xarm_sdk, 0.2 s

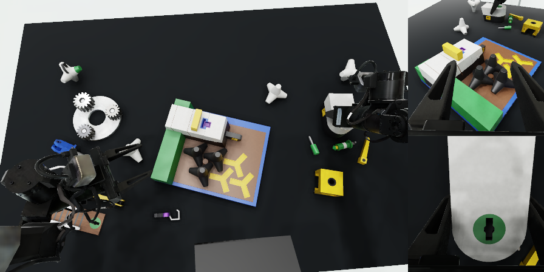R 465 -349 52, 46 -6 -89, -10 -100 2, 64. L 346 162 178, 37 -92 -10, -93 -37 -3, 53. Camera 230 41 677, 30 -2 -95, -7 -100 0
right.set_servo_cartesian([464.8, -349.1, 51.7, 178.8, -27.5, -4.9])
right.set_gripper_position(581)
left.set_servo_cartesian([345.9, 161.8, 178.4, -163.9, -84.2, -84.3])
left.set_gripper_position(478)

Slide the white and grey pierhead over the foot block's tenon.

right.set_servo_cartesian([468.3, -348.0, 68.4, 179.3, -28.4, -4.7])
right.set_gripper_position(205)
left.set_servo_cartesian([345.9, 161.8, 178.5, -165.6, -84.2, -82.6])
left.set_gripper_position(484)
